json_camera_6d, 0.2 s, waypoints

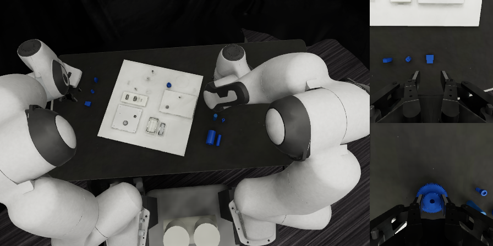R 151 -120 1125, 0 31 95, 6 95 -31, 31. L -448 -120 1068, 1 30 95, -23 93 -29, 38. Camera 1091, -1 -30 -95
{"right": {"position": [0.151, -0.120, 1.125], "rotation": [0.998, -0.053, 0.015, 0.055, 0.950, -0.307], "gripper": 0.031}, "left": {"position": [-0.448, -0.120, 1.068], "rotation": [0.973, 0.216, -0.079, -0.230, 0.928, -0.294], "gripper": 0.038}}

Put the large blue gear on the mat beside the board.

{"right": {"position": [0.158, -0.111, 1.130], "rotation": [0.997, -0.071, 0.021, 0.074, 0.949, -0.307], "gripper": 0.000}, "left": {"position": [-0.448, -0.120, 1.068], "rotation": [0.973, 0.216, -0.079, -0.230, 0.927, -0.295], "gripper": 0.038}}
